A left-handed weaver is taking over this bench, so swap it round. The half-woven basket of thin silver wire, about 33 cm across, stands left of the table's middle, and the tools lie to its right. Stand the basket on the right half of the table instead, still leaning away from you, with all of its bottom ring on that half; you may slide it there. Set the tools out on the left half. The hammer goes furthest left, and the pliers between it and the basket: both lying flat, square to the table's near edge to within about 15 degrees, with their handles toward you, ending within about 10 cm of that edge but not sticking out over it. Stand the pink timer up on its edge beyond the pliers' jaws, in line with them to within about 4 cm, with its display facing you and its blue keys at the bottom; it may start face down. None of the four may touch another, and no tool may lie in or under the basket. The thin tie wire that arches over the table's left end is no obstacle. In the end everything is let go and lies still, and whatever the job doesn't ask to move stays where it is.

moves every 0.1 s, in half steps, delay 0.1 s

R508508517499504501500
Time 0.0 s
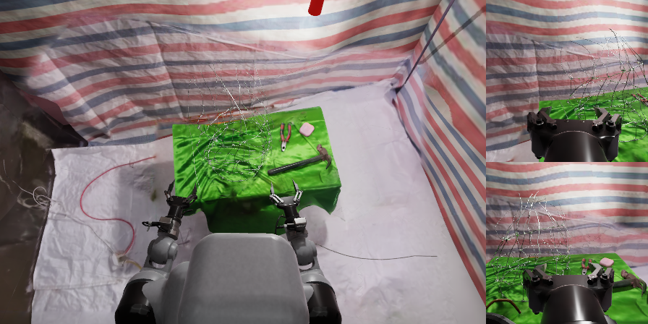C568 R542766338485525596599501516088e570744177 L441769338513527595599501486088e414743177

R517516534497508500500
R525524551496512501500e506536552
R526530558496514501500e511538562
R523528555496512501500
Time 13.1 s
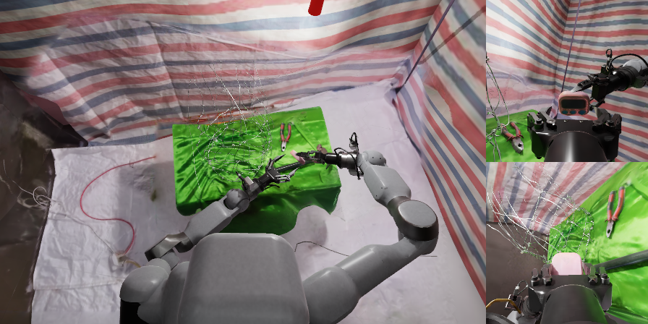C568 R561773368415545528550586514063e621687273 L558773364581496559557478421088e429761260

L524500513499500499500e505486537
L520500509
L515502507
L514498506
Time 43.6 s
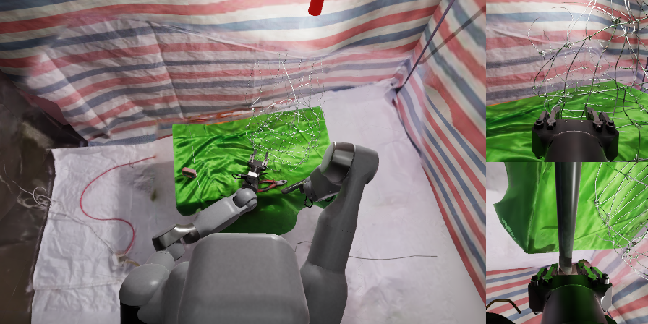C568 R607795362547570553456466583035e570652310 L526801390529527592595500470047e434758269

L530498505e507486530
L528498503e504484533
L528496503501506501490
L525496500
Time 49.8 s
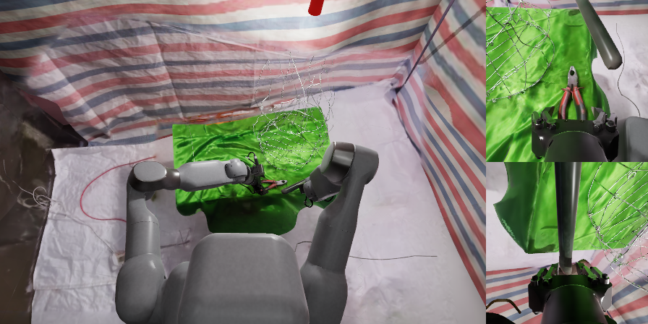C568 R607795362547570553456466583035e570652310 L531817349549587509518500402078e422704313

L500506500500502500460
L500504497500502500460
L499504499500500500460
L499504499499500501460
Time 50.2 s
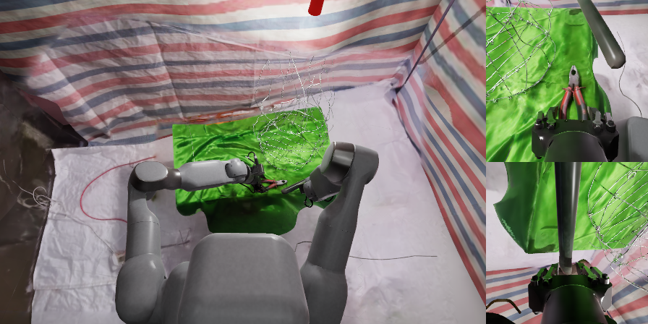C568 R607795362547570553456466583035e570652310 L531817349550586509517500401061e423704313

L499504496499500501460
L497486497
L497468497
L494446503501492499490
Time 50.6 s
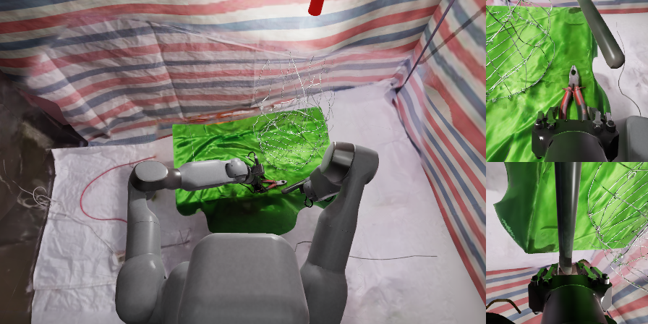C568 R607795362547570553456466583035e570652310 L530816348548587508517500401061e422702313

L493432510503484497490
L490446507501480496490e472468500
L489466506500478497490e480472500
L489486503500488500490
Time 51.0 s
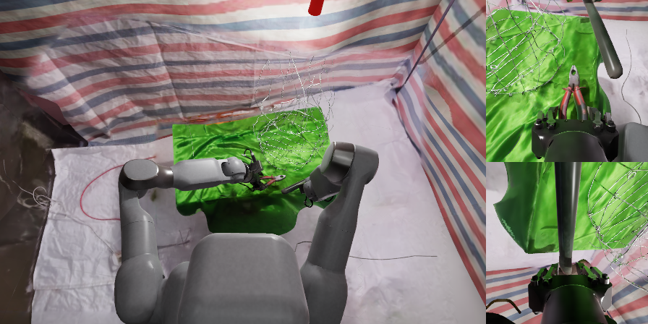C568 R607795362547570553456466583035e570652310 L527806350547587516532500405061e417698313

L496494499
L501496499
L503496500
L501496501
L501496501
L501496501
L501496501
L501496501
L503496500
L503496500
L501496501
L503498503
L503498503
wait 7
L496490501501492499490
L489482503501484499490
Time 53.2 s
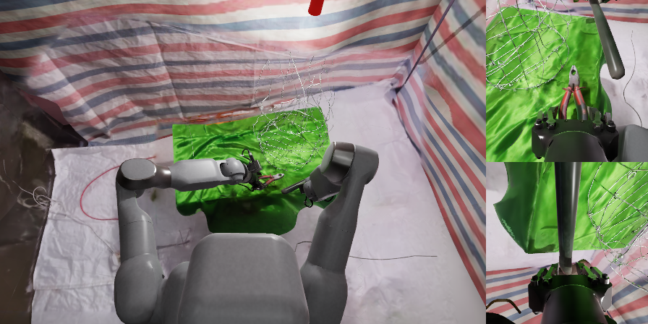C568 R607795362547570553456466583035e570652310 L526806350547586517534501406061e416697313

L483486500499474499490e486488497
L477494500499466499490e490490498
L472500502500464500490
L470502501499464501490
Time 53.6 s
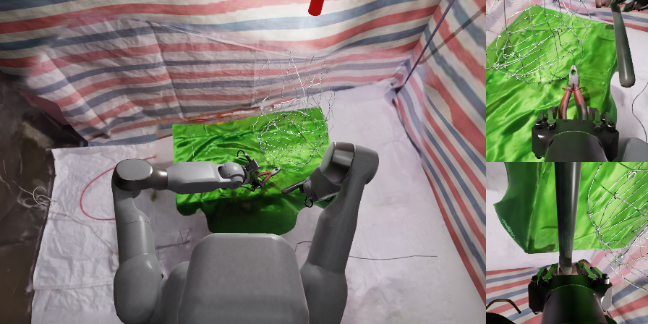C568 R607795362547570553456466583035e570652310 L522803353542586529556501417061e413697312

L475504503497462500490
L479504504499462499490e500512497
L474506505499464499490e501510499
L470508507500464500490
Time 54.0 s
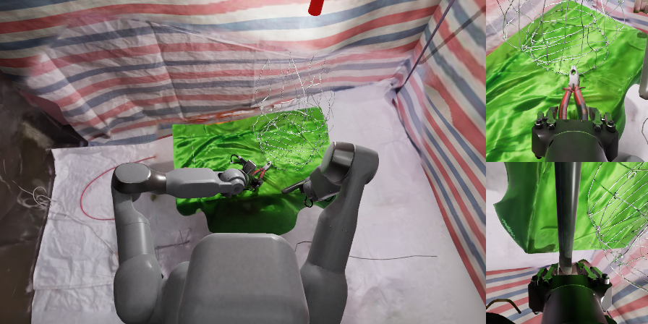C568 R607795362547570553456466583035e570652310 L516803355533586539577500436061e412701310

L473508510500462500490
L474510508497464500490
L477510508497464500490
L474508514500462500490
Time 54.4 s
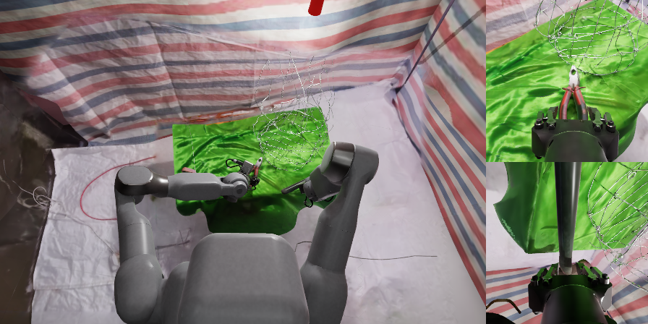C568 R607795362547570553456466583035e570652310 L510804357520586547591500460061e413706309

L477510514499462499490e514544489
L477512514497462500490e516546487
L476514512497462500490
L477512514497462500490
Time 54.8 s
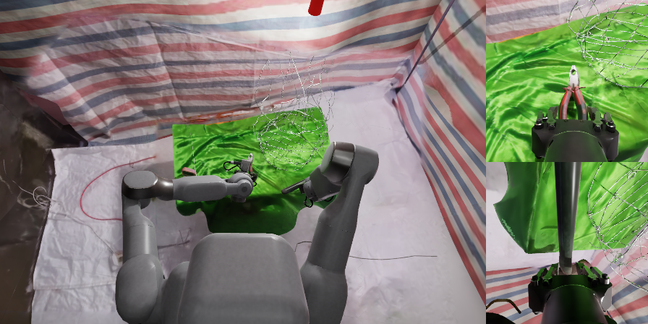C568 R607795362547570553456466583035e570652310 L505806361507586550599500487061e417713308

L477518514499464501490
L479524515499466501490
L486532505499478501490
L491530503500488500490
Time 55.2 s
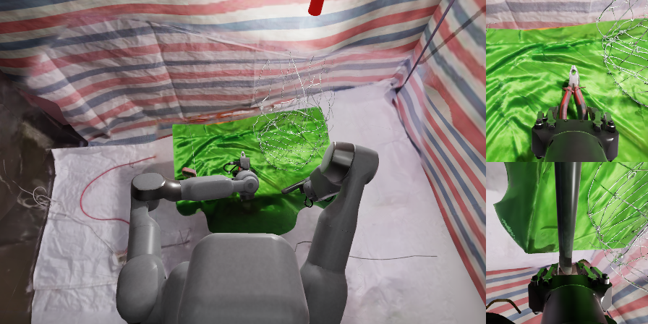C568 R607795362547570553456466583035e570652310 L501810363495587550600500510061e421718307

L494526500500494500490
L494522500499496501490
L497516500
L499516499
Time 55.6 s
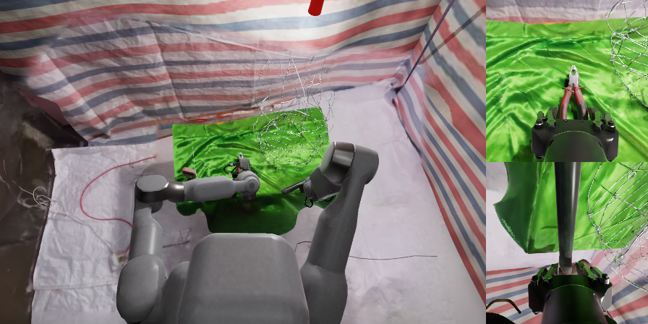C568 R607795362547570553456466583035e570652310 L501813364494587550599500513061e423720307

L497518497
L497520497
L496518496
L499512496499500501527
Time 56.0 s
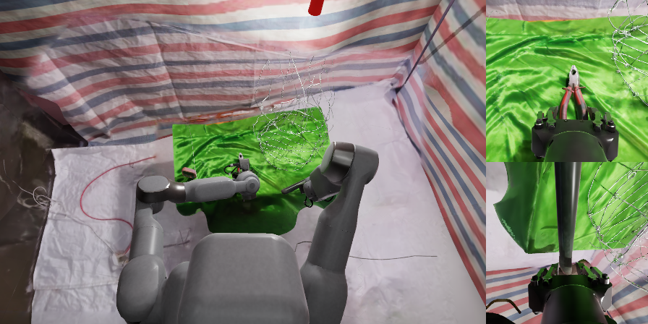C568 R607795362547570553456466583035e570652310 L501816364494587549599500513061e424721306

L499508496500500500527e504494504
L499504496500500500524
L496504496500500503508
L497504494
